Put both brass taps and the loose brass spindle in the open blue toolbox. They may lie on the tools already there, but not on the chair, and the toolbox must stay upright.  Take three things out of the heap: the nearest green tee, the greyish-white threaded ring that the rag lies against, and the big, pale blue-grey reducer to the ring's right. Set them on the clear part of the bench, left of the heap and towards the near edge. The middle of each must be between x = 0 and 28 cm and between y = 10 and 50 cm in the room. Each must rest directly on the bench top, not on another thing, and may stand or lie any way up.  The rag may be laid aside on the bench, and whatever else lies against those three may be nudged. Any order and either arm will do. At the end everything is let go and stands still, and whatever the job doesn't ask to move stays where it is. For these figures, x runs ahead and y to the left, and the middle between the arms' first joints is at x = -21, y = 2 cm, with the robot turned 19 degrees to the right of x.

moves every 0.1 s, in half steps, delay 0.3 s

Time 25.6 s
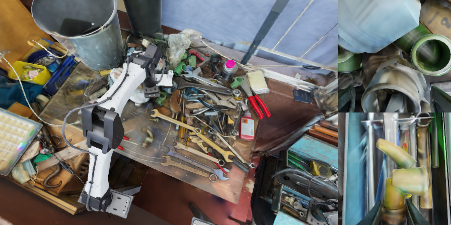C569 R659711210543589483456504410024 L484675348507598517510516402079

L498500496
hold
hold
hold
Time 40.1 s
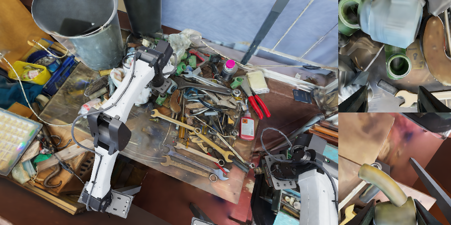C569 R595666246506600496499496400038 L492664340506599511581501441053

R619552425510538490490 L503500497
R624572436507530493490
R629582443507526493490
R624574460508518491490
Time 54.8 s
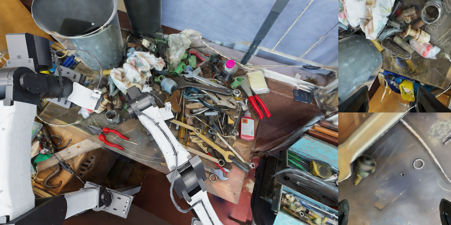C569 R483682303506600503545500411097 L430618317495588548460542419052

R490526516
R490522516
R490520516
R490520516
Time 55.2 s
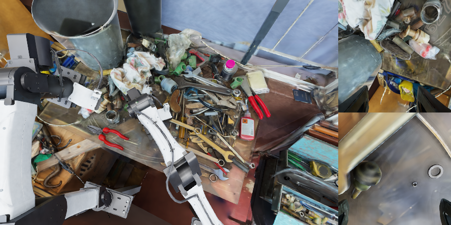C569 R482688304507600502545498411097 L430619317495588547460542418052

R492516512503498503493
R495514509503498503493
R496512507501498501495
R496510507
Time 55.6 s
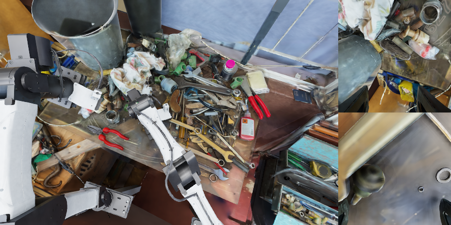C569 R482690305506600503545500411095 L430619317495588547460542418052

R496504507
R496504507
R496504507503498503482
R496504507503500503482
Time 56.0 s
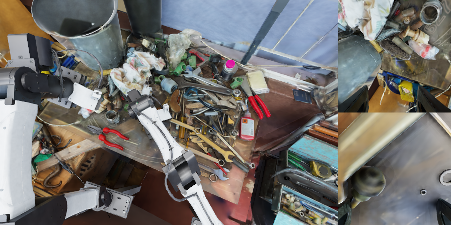C569 R482691305506600503545500411091 L430619317495588547460541418052

R497504506501500501474
R496502507503500503482
R497502511506500503474
R500502517506500503482
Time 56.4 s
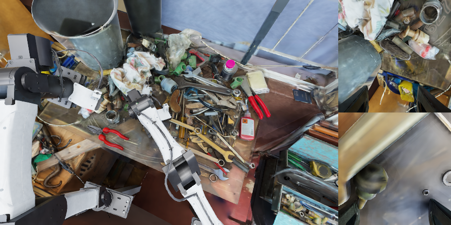C569 R481691306506600504545500411066 L430619317495588547460541418052

R502504518507500504474
R502502524509502505483
R501504523509502505479
R498504526509500505487
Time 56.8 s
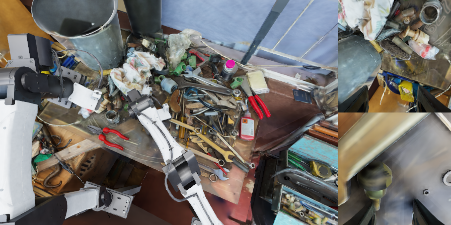C569 R481691306506600504545501411032 L430619317495588547460541418052

R496504524509500505482
R498504520507502504488
R502504513504502501495
R507504507501502501495
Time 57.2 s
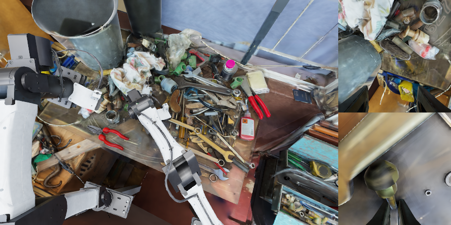C569 R480691307504600506546504411006 L430619317495588547460541418052

R507504507501502501495
R507504504
R507504504
R507504504
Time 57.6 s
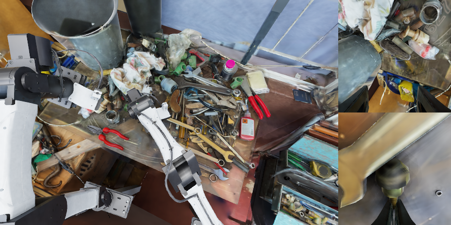C569 R480691308503600508546505411006 L430619317495588547460541418052

R507504504
R507504504
R507504504
R507504504
R507504504
R507504504
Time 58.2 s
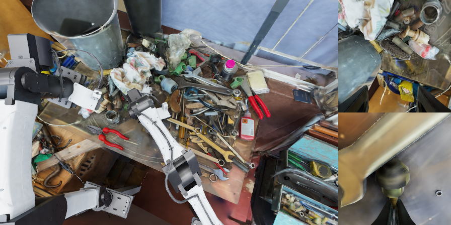C569 R480691308503600508546506411006 L430619317495588547460542418052

R507504504
R507504504
R507504504
R507504504
R493500493
R478496485
R465496473
R458496466
R450496457
R439496450
R448496456496498504495
R500500500500500500495
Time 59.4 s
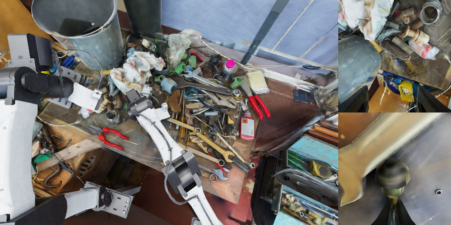C569 R479691308506599511545507411006 L430619317495588547460542418052

R500500500
hold
R494500497
R486486489
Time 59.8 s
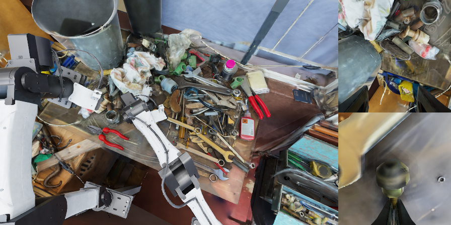C569 R477691307507599512545508411006 L430619317495588547460542418052

R477474481496500504495
R465476467492498506495
R458478454490498507495
R462492453490498504495
R471504458492498503495
R482498472
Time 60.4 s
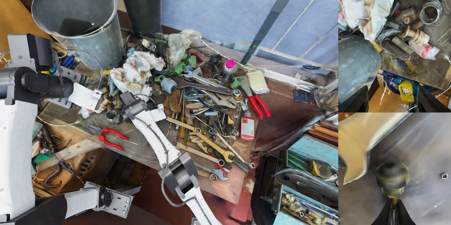C569 R475690306505599512545508411006 L430619317495588547460542418052

R487496479496502504495
R485496478494500503537
R485496478493500504537
R489496473492500503526
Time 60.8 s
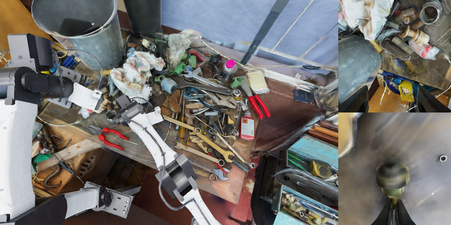C569 R472691304504599511546508412011 L430619317495588547460542418052

R495500465487500499500
R496500463487500499500
R496500466489500497500
R512496478490500499500
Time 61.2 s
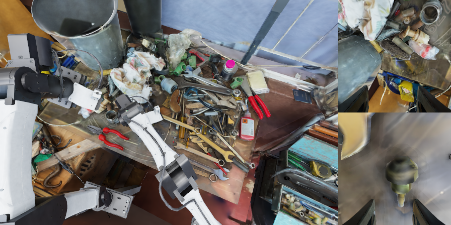C569 R471690305503599514546511412041 L430619317495588547460542418052

R525490494493502499500
R540490508
R547492517
R550492523
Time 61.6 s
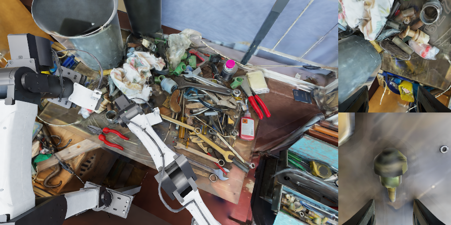C569 R471691302503600509546507412041 L430619317495588547460542418052

R552492530
R540492530
R535490527507498496500
R526490528507498496500
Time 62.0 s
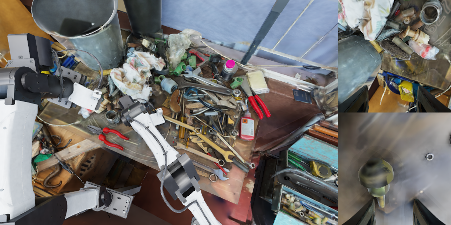C569 R475691302501600505545504411041 L430619317495588547460542418052

R525490526508498494500
R525490526510500496500
R520490528510500496500
R515490525510500498500
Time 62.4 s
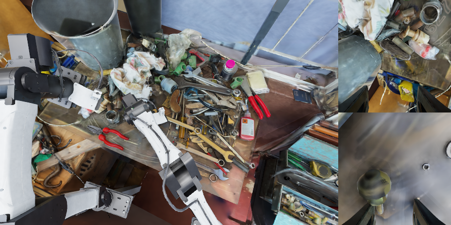C569 R476691302501600504546503411041 L430619317495588547460542418052

R513490524510500498500
R505490518508500500500
R497492511
R493492504
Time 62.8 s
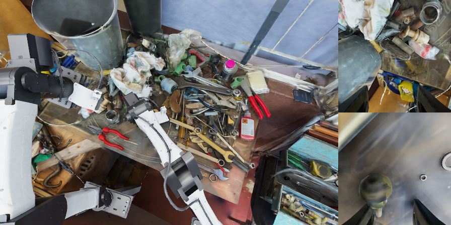C569 R479691304504600506546504411041 L430619317495588547460542418052

R492492500
R492492500
R493494499
R494492500
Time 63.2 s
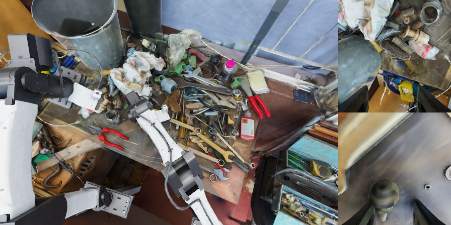C569 R480691305504600508546505411041 L430619317495588547460542418052

R494494500
R496494502
R497494500
R499494499
R500494497
R500494497
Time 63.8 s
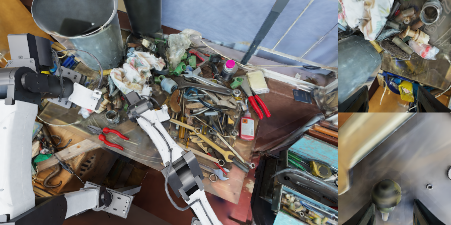C569 R480691306504600509546506411041 L430619317495588547460542418052

R500494497
R500494497
R500494497
R500496497
R500496497
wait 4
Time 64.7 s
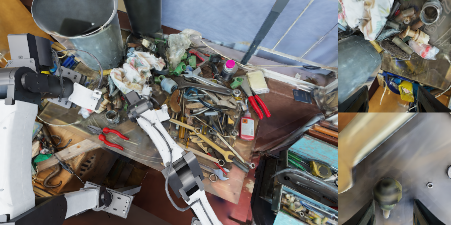C569 R480690305503600509546506411041 L430619317495588547460542418052

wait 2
R500502508501500501492
R502504516503500503492
R502504516503500503495
R500506511
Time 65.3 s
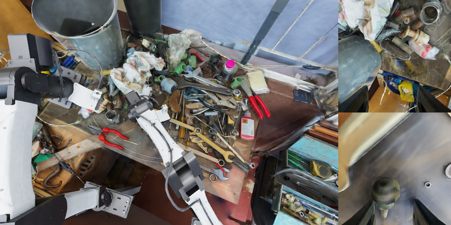C569 R480690305503600508546506411039 L430619317495588547460542418052

R502508510501498501466
R500508508503498500466
R500508508503498500484
R500508508503498500484
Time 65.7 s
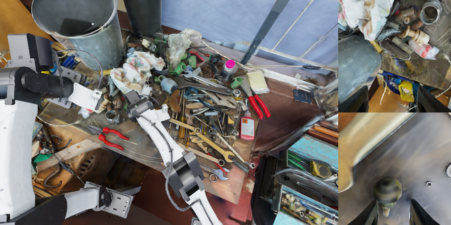C569 R479689306502600509546506411017 L430619317495588547460542418052

R502508507501498499484
R506486497
R512462490
R522430477
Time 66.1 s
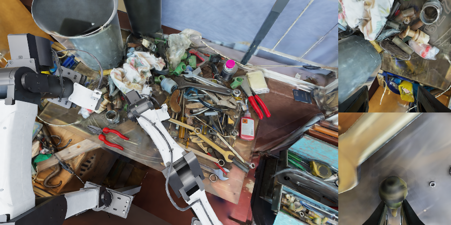C569 R479689306502600510546508412017 L430619317495588547460542418052

R533400468
R536398465
R536414468
R526456475
